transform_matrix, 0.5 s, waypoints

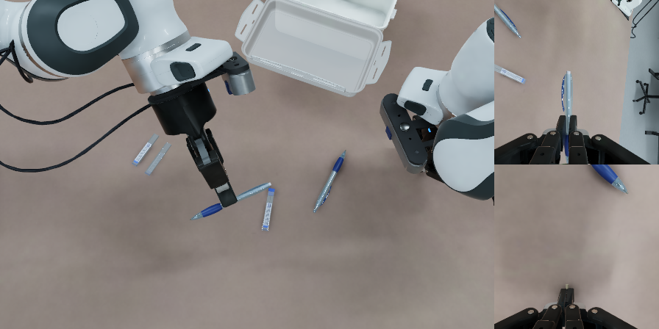R 374 -316 13, 0 0 -100, 97 26 0, 3. L 258 19 157, -61 -38 -70, -70 -16 70, 8. Camera 0 -3 799, 43 -1 -90, 0 -100 1
right matrix: -0.258 0.966 -0.001 0.374 0.966 0.258 -0.001 -0.316 -0.001 -0.001 -1.000 0.013; gripper: 0.003
left matrix: 0.378 -0.700 -0.606 0.258 -0.909 -0.158 -0.385 0.019 0.174 0.697 -0.696 0.157; gripper: 0.008

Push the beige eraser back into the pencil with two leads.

right matrix: -0.260 0.966 -0.008 0.372 0.966 0.259 -0.006 -0.317 -0.004 -0.010 -1.000 0.013; gripper: 0.002
left matrix: 0.378 -0.700 -0.606 0.258 -0.909 -0.158 -0.385 0.019 0.174 0.697 -0.696 0.156; gripper: 0.005
